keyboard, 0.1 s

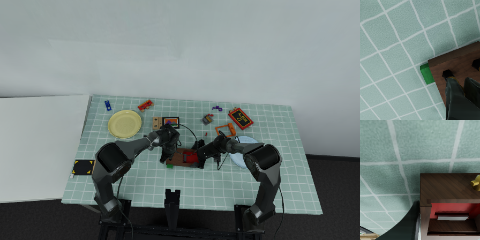R 94 1005 398, -50 87 4, -9 0 -100, 86. L -25 948 390, -2 100 0, 48 0 88, 13. Camera 1025, 2 85 53, 100 -3 0

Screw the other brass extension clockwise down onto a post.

R> x6 L> d1 e12 x2
